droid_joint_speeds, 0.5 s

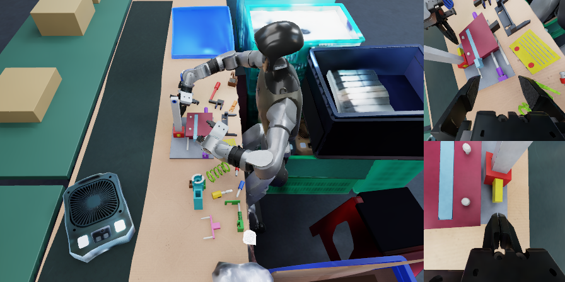R joints -54 -48 46 27 9 4 54, 353 -122 39, 28 52 -81, 95 -5 30, 0. L joints -60 80 -64 -15 -19 -9 -51, 236 89 97, 4 -61 -79, -82 43 -38, 68. Camera 260 737 948, -3 -61 -79, -100 5 0

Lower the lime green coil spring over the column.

[0.00, 0.00, 0.00, 0.00, 0.00, 0.00, 0.00, 1.00, -0.12, 0.01, -0.04, 0.03, 0.20, -0.04, -0.26, 0.17]
